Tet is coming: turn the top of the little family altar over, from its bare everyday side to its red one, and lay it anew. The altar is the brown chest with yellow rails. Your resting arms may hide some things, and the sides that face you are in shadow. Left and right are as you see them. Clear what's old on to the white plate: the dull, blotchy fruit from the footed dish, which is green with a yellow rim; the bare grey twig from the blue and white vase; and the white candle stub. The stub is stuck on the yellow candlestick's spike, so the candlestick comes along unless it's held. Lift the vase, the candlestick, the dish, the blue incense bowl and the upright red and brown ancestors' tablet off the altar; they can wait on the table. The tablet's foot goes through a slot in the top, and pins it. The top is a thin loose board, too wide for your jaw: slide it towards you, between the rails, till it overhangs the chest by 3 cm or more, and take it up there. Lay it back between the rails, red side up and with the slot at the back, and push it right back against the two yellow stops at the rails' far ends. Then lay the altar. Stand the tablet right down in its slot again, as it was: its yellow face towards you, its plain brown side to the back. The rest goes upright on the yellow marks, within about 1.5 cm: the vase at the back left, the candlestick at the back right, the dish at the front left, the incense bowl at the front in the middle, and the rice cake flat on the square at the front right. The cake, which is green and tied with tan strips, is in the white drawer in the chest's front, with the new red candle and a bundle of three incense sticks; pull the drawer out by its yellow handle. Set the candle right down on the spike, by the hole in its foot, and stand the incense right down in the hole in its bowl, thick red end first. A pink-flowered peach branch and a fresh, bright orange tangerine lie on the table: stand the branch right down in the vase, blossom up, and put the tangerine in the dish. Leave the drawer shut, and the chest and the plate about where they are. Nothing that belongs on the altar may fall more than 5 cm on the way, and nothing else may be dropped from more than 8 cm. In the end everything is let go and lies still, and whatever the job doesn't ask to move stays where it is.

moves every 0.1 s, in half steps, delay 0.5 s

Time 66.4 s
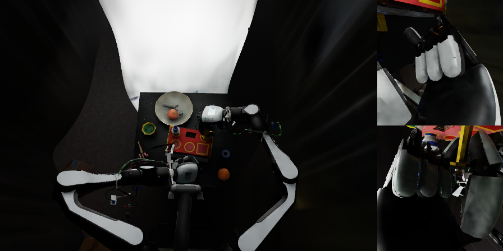C569 R522768340456553428585500448010 L500780311505597525599499485036

R499504498500500500527 L509536509498502501500
R502500504500500500520 L511514504501502497481
R503500510502502499513 L509506500501502497481
R510496529504504498509 L504502500499500498468
R517492543504504498507 L503500501499500498477
R523488540503502501506 L502500495499502498489
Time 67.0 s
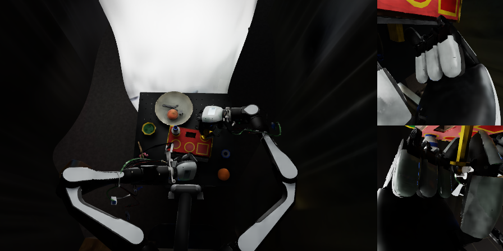C569 R522769340455553428585500448015 L499787314502597526599501486036

R522486525501498502505 L501502488498502501495
R513488509507500501505 L497502463496502500495
R508490503513506500505 L493506438496502500495
R504494500517516498505 L492506419
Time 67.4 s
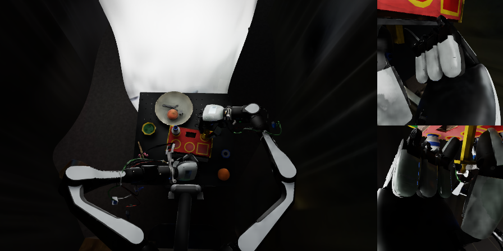C569 R523768342455553428585501447026 L500788314504597526599500486011

R509496504521524498505 L489506412494502501495
R512496510524534494505 L488504410494502501495
R513498509523540493505 L489504407492502502495
R510498515525544487506 L491502429496500500495
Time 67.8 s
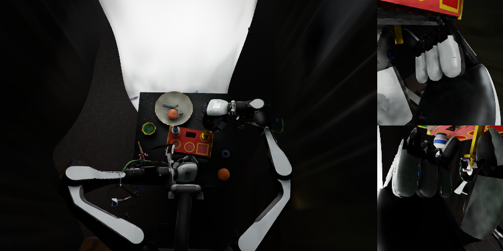C569 R526766347453555431584503445027 L499788311504597526599500485009

R506496517524548486506 L493496452500500500495
R503496528524554481506 L498498474499498498529
R501494533520556478505 L500500487497500499529
R501496538515556472506 L503496492499500498520
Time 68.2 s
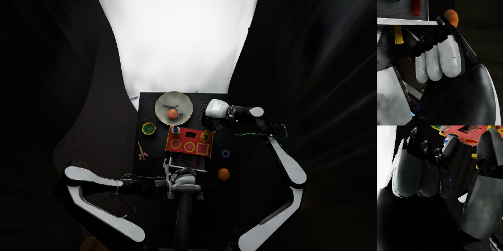C569 R524766349446564445576510436027 L498788300504596526599500485009

R497496538511554470505 L503490496501500497513
R490502530502552465506 L501466493501498497509
R485506523500548460506 L497446490504498498507
R480514513492550457507 L483422529513498498514
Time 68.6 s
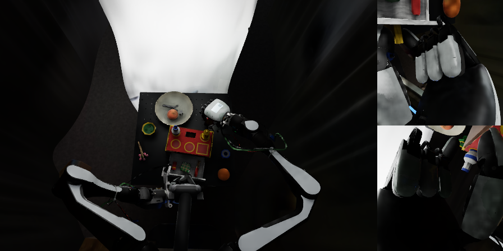C569 R525766355441578480550516415028 L496788290504596526599500485015

R479520508484550452506 L468410570521496498513
R490522498480552452507 L459408592527494500522
R497518490479552455506 L462412589527494500519
R495510485483540466506 L471440562521496501520
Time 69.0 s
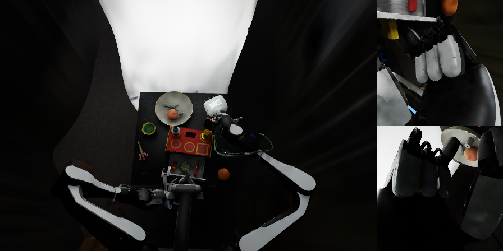C569 R530766363460591506518514403029 L496785289504596526599499485027

R489504483488528477505 L479466538513496503515
R484502490495512489505 L488488515504498503511
R487500496498504496505 L495494507503498501508
R493500499499500498505 L497498504502498499507
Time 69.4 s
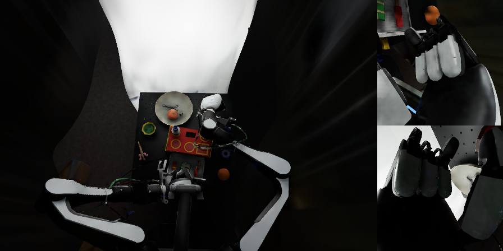C569 R534770364494600504483503402031 L494770297508593535599498484039

R498500501499500498505 L500500500500500500506
R503500501500500500505 L501500497500500500505
R502500499500500500505 L500500500500500500505
R502500499500500500505 L500500500498500501505
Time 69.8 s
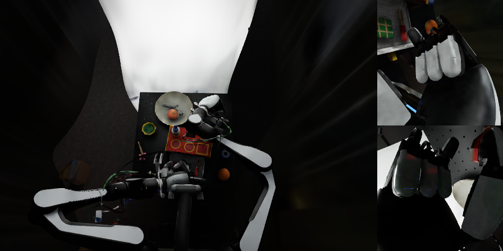C569 R534771362507600497466500406032 L491764303506591541599500485051

R500500500500500500505 L500500500500500500505
hold
hold
hold
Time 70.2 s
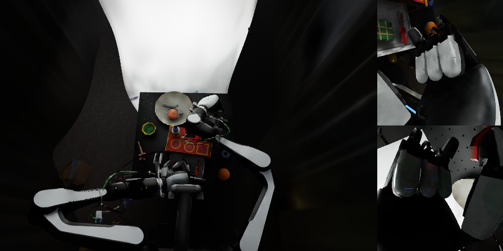C569 R533771362508600497466499406033 L491763304507590542599500485052

hold
R507502496506498512500
R516506492512496523500
R513514498517500543500
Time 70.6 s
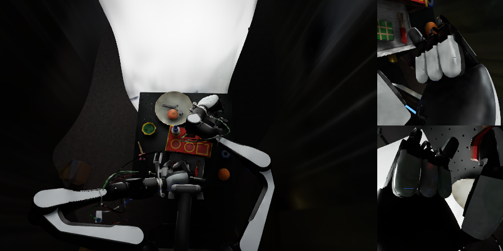C569 R533771362508600497466499406033 L491763304506590542599500485053

R507524510522506556500
R504528512516506550500
R500530509509504536500
R503528505505502520500
R503522505504498507500
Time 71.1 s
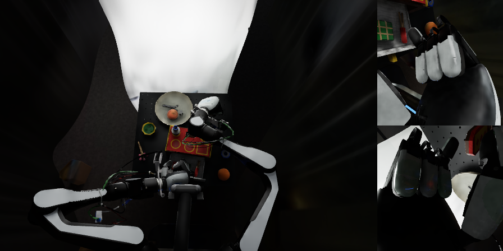C569 R531772361494600502468500405033 L491763304506590542599500485053

R503514501501498502484
R502506499500500500484
R502502499500500500469
R501502502500500500476
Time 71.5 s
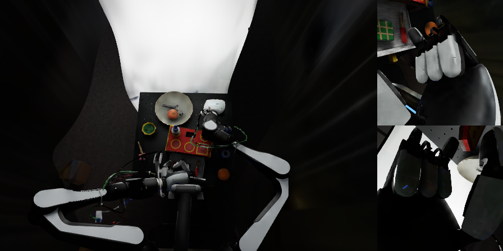C569 R529777363464592513464499407033 L491764304506590542599500485053

R501496502500500500489
R499492503503500501492
R498476505503500501492
R501460506501500502492
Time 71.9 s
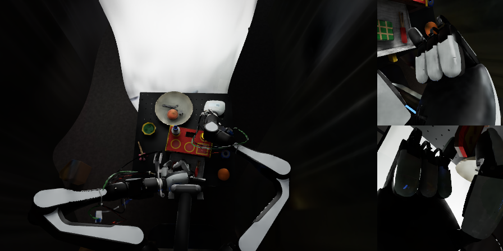C569 R528779363461591514465499406019 L491764304506590542599500485053

R491444500503498505492
R482436491505496506492
R460406473509492509492
R443378459511488512492
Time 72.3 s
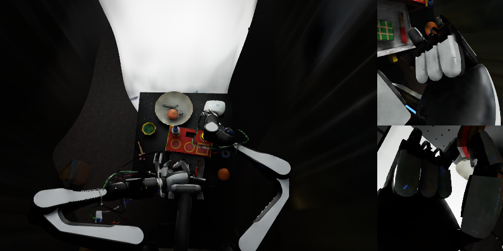C569 R528779363461591514466499406011 L491764304506590542599500485053

R429384449510484511492
R422402443508482507492
R418460432498482496492
R411508422492480488492
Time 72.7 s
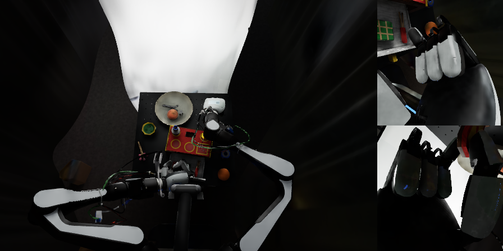C569 R527771363459590514467500406011 L491764304506590542599500485053

R435530443490484489492
R464534469495490494492
R489518492
R503508501
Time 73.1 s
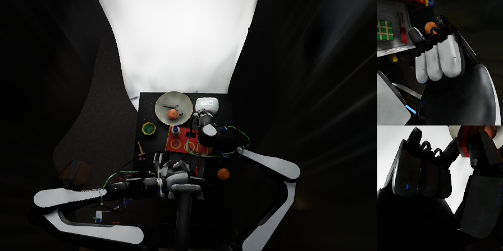C569 R515752352454588514476503403011 L491764304506590542599500485053

hold
hold
hold
R499504503499500498492
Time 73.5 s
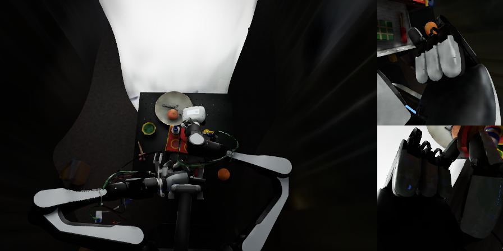C569 R505756343457590506485499401011 L491764304506590542599500485053

R500510504496500497492
R500512504
R499514503
R498516501
R497514499
R500514500
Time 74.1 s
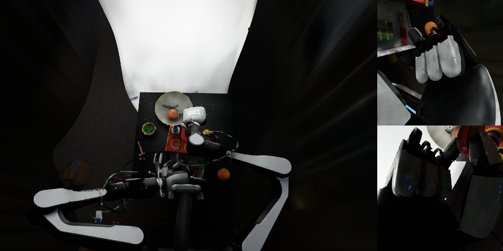C569 R505757343459591506484499401011 L491764304506590542599500485053

R499518498
R500500500
R500500500500500500492
hold
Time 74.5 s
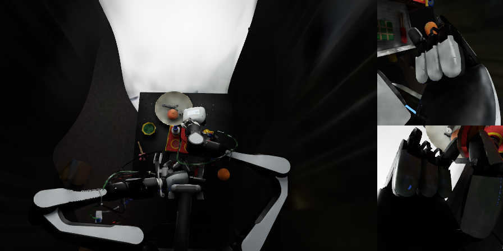C569 R505759344459591505484498401011 L491764304506590542599500485053

hold
hold
hold
R498504496497500499492
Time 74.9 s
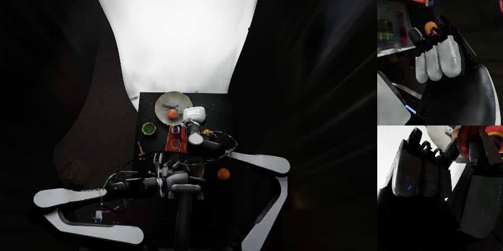C569 R505759344459591506484499401011 L491764304506590542599500485053

R496504493494500501492
R497510495
R497514495
R497520495
R497524495
R500500500500500500492
